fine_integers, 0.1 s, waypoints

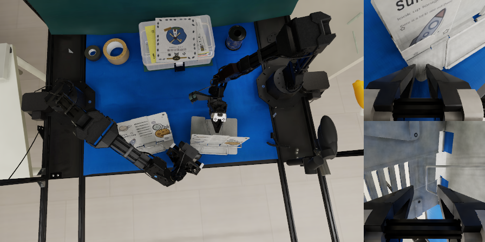R -176 -150 77, -83 11 -54, 54 -7 -84, 31. L -247 -49 16, 55 -47 -69, -64 -77 2, 12. Camera -318 -2 941, 21 -1 -98, -8 -100 0
-17617,-14964,7728,-17033,-14900,8165,3050,-24748,-4879,1590,24988,-8887,10624,1246

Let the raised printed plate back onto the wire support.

-16529,-16873,15533,-17932,-15797,7304,4013,-24736,-4589,786,25235,-8943,10404,1157
